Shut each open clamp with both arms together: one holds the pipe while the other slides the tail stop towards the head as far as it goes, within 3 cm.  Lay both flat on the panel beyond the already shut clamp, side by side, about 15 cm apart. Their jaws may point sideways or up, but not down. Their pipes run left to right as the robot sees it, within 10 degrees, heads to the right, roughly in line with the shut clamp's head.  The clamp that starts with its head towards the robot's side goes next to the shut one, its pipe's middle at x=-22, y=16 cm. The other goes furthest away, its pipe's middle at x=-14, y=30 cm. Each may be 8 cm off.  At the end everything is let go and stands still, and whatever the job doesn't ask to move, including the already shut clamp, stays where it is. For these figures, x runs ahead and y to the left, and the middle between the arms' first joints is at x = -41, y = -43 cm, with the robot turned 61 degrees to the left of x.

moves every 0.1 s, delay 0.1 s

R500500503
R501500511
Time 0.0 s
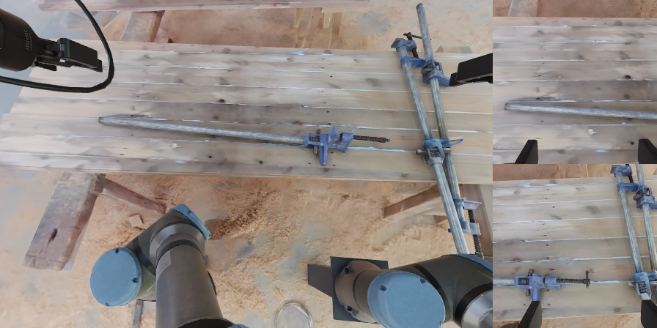C568 R598587323504588548599502489088 L418586341504587549600500492088

R502500523498500499500
R503500536497499499500
R505503549496499499500
R509509560496499499500
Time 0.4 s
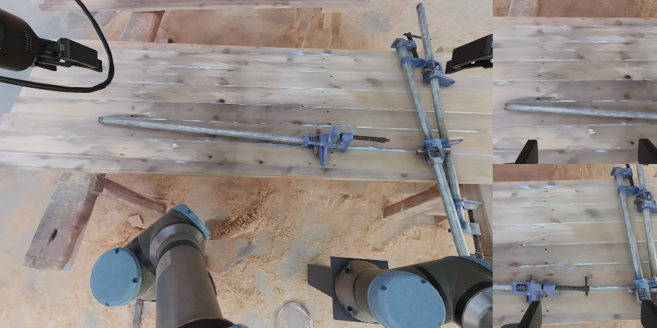C568 R599588335504589545599500490088 L418586341504587549600500492088

R514516569496499499500
R519524576495499499500
R525533581495499499500
R531544584494499499500
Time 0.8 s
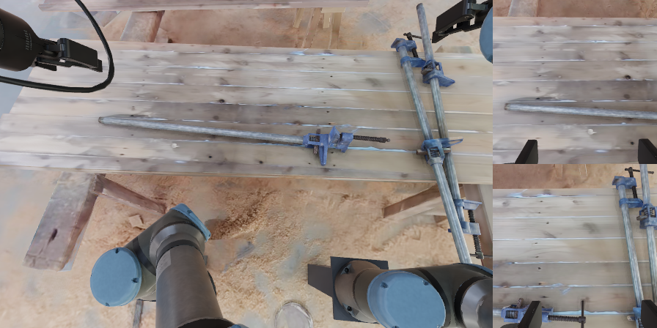C568 R606595361505592539600498491088 L418586341504587549600500492088

R537555584495498500500
R543564581495498500500
R547573576495498500500
R550580568495499500500
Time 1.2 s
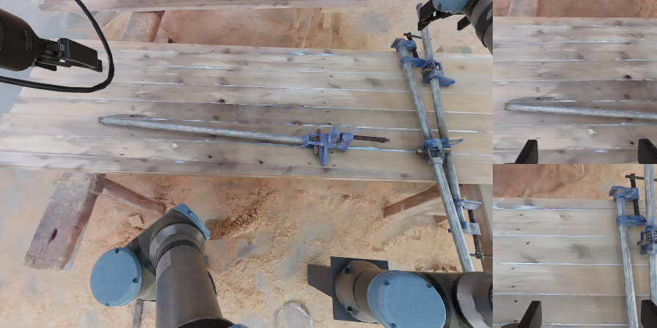C568 R621618391505594533600498493088 L418586341504587549600500492088

R551584559495499501500
R551584548496499502500
R548580539496499502500
R542573529497499501500
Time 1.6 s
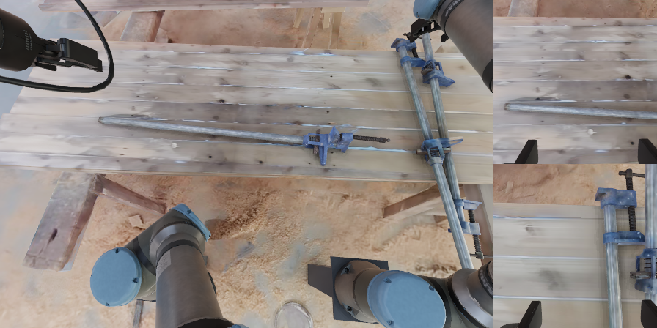C568 R639648410502596528600499495088 L418586341504587549600500492088

R535563521
R526548513499499501500
R516530508
R507513504
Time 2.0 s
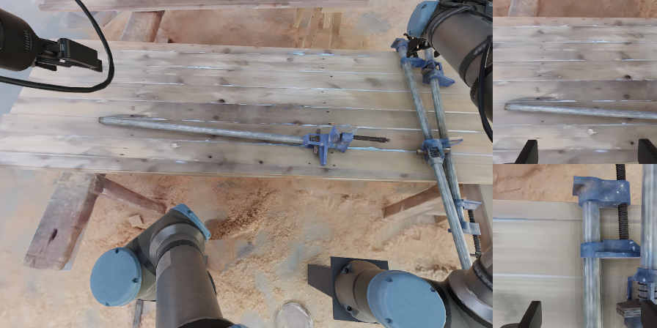C568 R650667416501596526600500496088 L418586341504587549600500492088

R502504501
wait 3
L502501502
L506504508500500498500
L514508518501501496500
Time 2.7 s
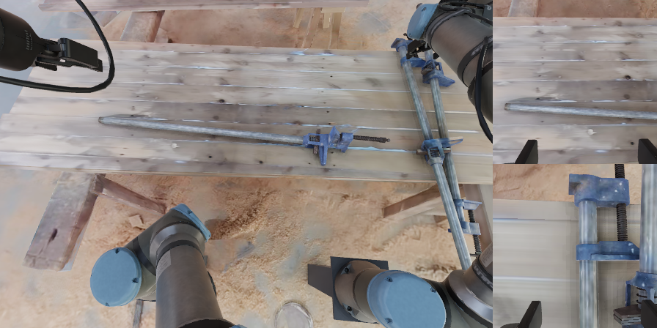C568 R650667416501596526600500496088 L419586342504587549600500492088

L523514527501501494500
L535519534502502492500
L547524538501502490500
L561529540500502488500
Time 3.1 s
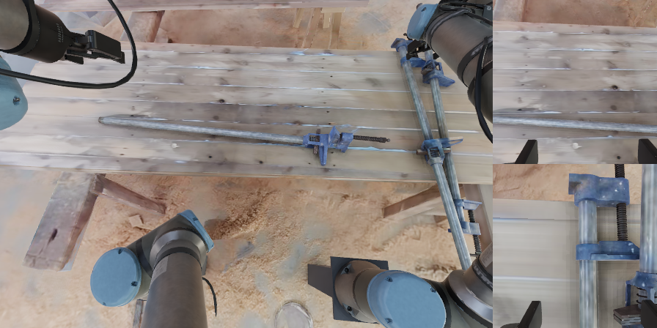C568 R650668416501596526600500496088 L430592353514585551599490489088

L575535539499502487500
L589540534498503486500
L602544525497504485500
L614548512495504484500
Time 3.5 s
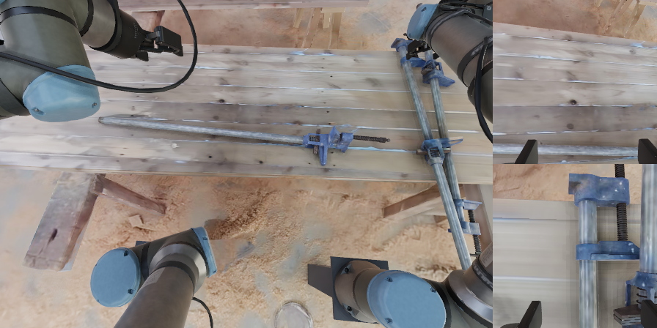C568 R650668416501596526600500496088 L461606365530582548595473486088

L623552496493504484500
L627554479491505484500
L627554462490505485500
L624554446488505486500
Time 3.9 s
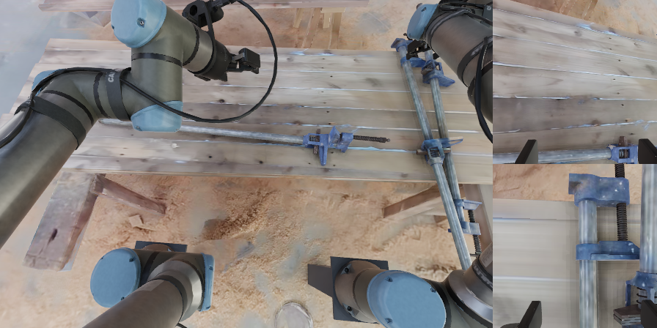C568 R650668416501596526600500496088 L507625359549579538587453485088

L616553432487505488500
L604552421486505489500
L591548413486505491500
L577544410486505492500
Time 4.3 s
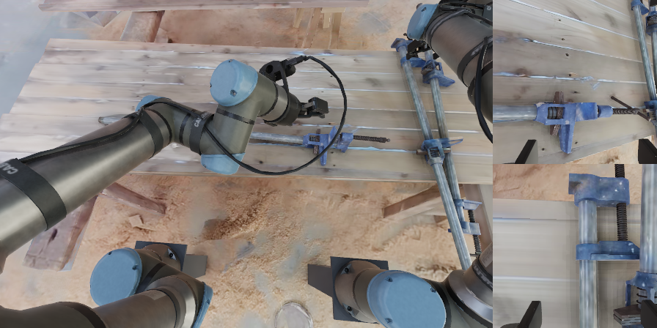C568 R650668416501596526600500496088 L546644331562576521578439489088

L562538414488505494500
L547533422489504495500
L534526433491504497500
L523520449493503498500
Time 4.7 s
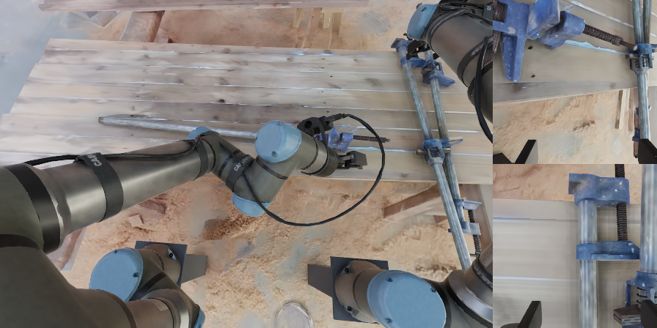C568 R650668416501596526600500496088 L565656302568573506574433494088

L513512468496502499500
L506506487
L501502496
hold
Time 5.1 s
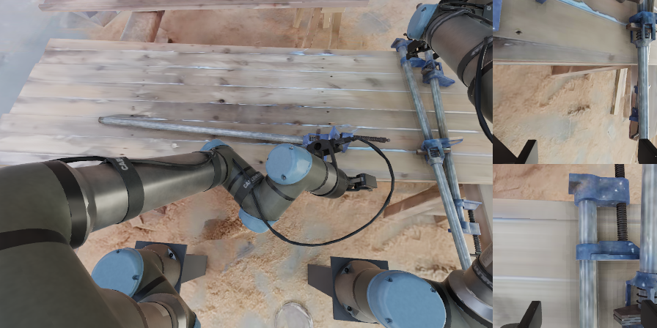C568 R650668416501596526600500496088 L568659294568573503573432495088

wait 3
L503500502
L511500507499500501500
L523501514499500503500
L535502519499500505500
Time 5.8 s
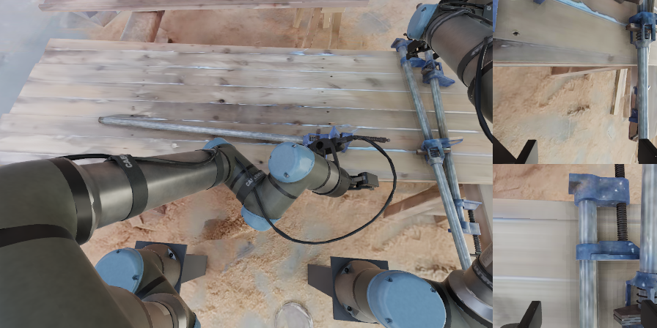C568 R650668416501596526600500496088 L572659296567574502574433495088

L546504523499500506500
L554506525498500506500
L561509526498500507500
L565511523499500507500
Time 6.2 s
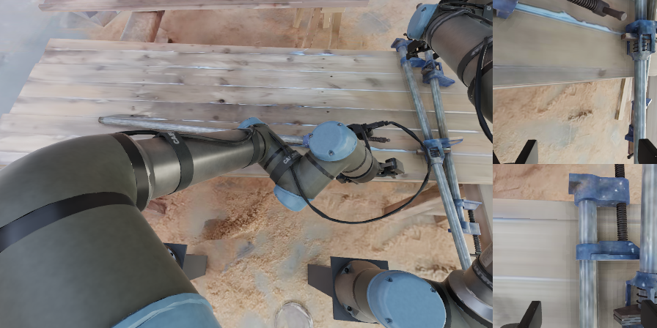C568 R650668416501596526600500496088 L591661305561579501579439497088

L569512520499500508500
L568514515499500508500
L567516510500500509500
L563518504500500508500
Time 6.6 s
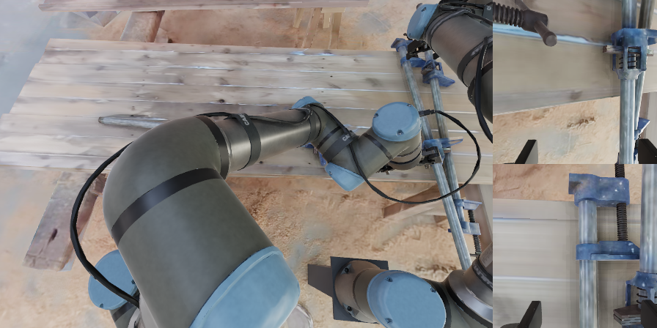C568 R650668416501596526600500496088 L616665311553585500585447497088

L558517500501500508500
L550518497500500507500
L542516495501500506500
L534515494500500505500
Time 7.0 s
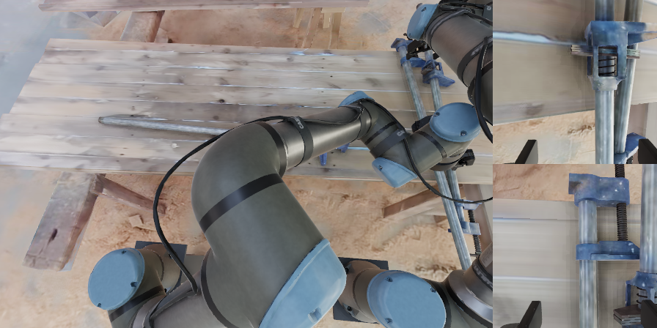C568 R650668416501596526600500496088 L635671310545589501589455496088

L525511494501500504500
L515508496
L506504498
L501502500
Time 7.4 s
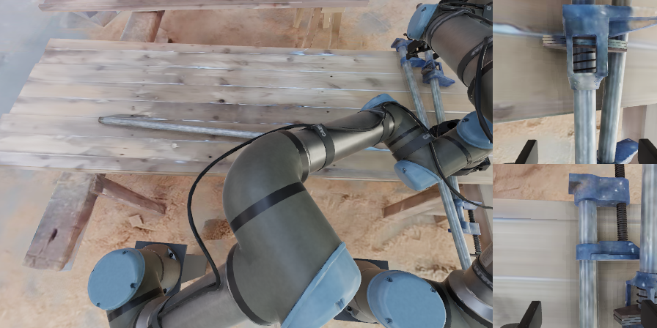C568 R650668416501596526600500496088 L642674308542591502591458496088

hold
hold
hold
R500504501499500500460 L501502500500500500460
R500508502499500500460 L502504500500500500460
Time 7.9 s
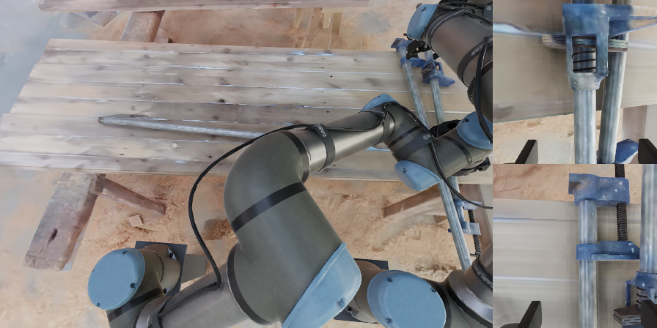C568 R650668416501597526600500496088 L642674308542591502591458496087

R501510503500500500460 L502504500500500500460
R500507503501500500471 L502503499500500500473
R500508502500500500486 L502503499500500500488
R500509502 L502503499
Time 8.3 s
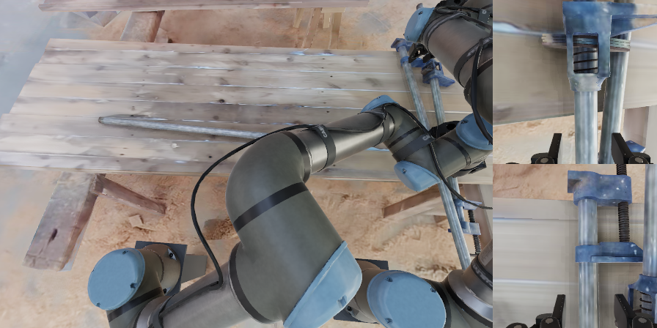C568 R651671417501597526600500496043 L643676308542591502591458496044

R500511502 L502504500
R500507503 L502503500
R500508503 L502503500
R500509503 L503503499
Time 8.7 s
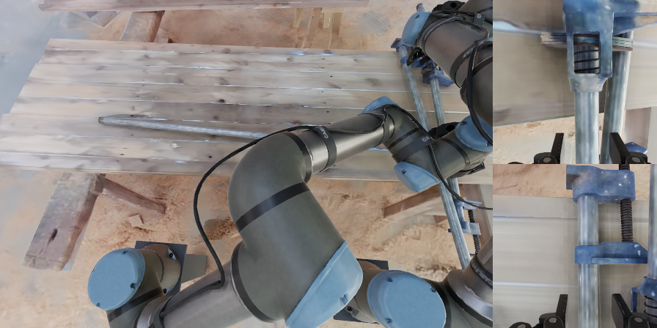C568 R651675417501597525600500496043 L643677308542591502591458496044

R500510503 L503504499
R500507502 L502503499
R499508503 L502503500
R499509503 L502503500
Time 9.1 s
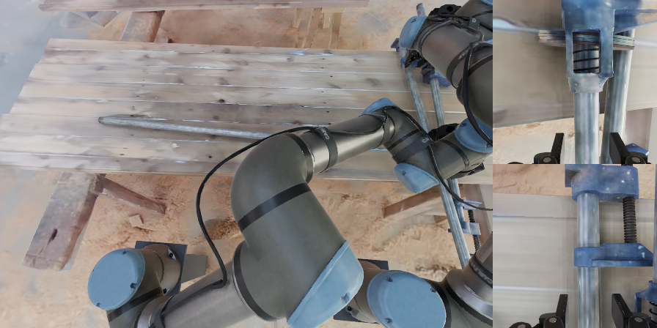C568 R651678418501597526600500496043 L644678308542591502591458496044

R499511503 L503504499
R500507502 L502503499
R500507503 L503505499
R500507503 L503507500
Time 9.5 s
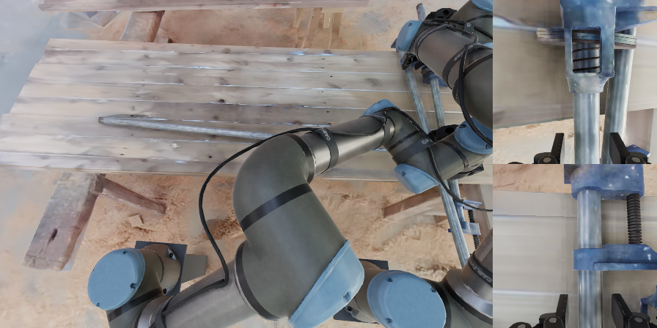C568 R651681419501597526600500496043 L644679308542591502591458496044

R500508503 L504508500
R499507503 L504507500
R499507503 L504506500
R499505503 L503504500
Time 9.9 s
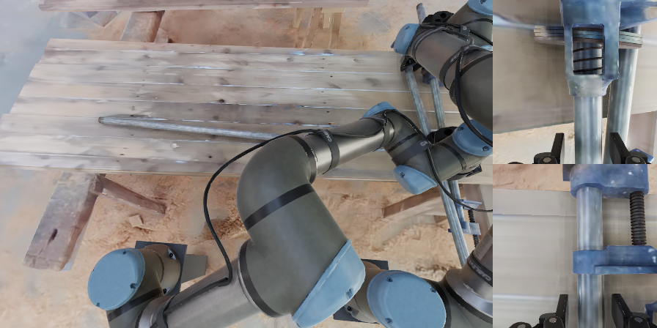C568 R651684420501597525600500496043 L646682308542591502591458496044

R500504502 L503504500
R500503502 L502504500
R500504502 L503504500
R499504502 L502504500
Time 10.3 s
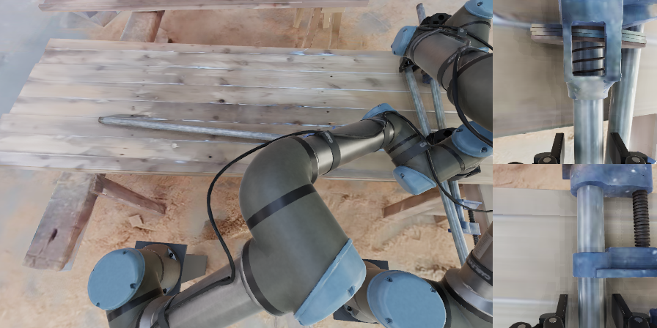C568 R651686420501597525600500496043 L646684308542591502591458496044

R499503502 L502504500
R499502502 L502503499
R500502502 L502503499
R500502502 L502502499
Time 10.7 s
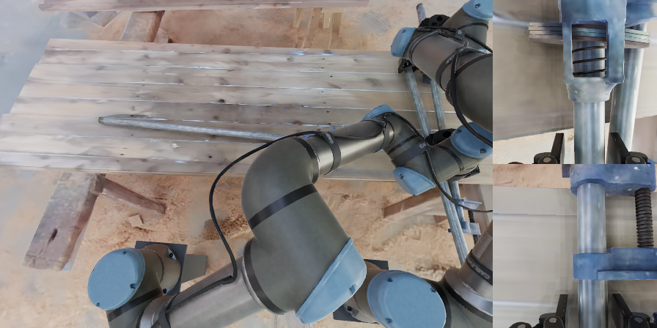C568 R651687420501597525600500496043 L647685308542591502591458496044

R500502502500500500490 L501503500500500500490
R500502502500500500490 L502502500500500500490
R499502502500500500491 L502502500500500500490
R499502501 L502502500
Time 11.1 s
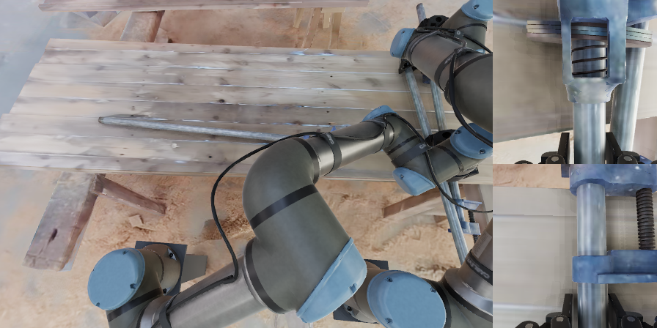C568 R651688421501597525600500496033 L647686308542591502591458496033

R499502501 L501503500
R500503501 L501503500
R499503501 L501502499
R499504501 L502502499
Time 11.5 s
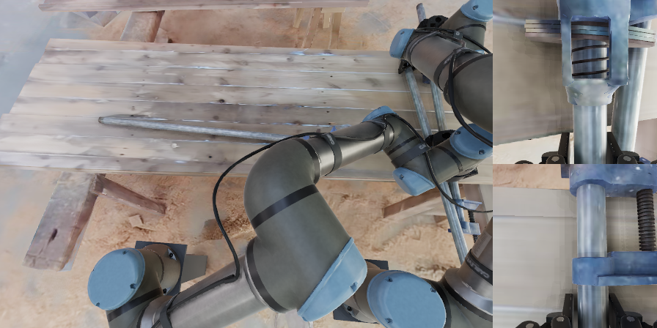C568 R651688421501597526600500496033 L648687308542591502591458496033

R500500500 L500500500
L500500500
hold
hold
